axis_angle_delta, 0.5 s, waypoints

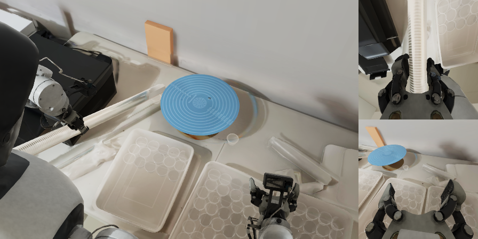R 439 -471 218, 94 24 -24, 24 -97 0, 120. L 372 150 215, 24 -7 -97, -23 -97 1, 40. Camera -66 -405 1108, 54 25 -81, 41 -91 0

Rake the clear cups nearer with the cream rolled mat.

right position: 0.0 0.0 0.0; rotation: -0.65 0.65 0.39 0.1
left position: -7.3 2.2 0.1; rotation: 0.18 0.55 -0.82 4.1; gripper: 0.0
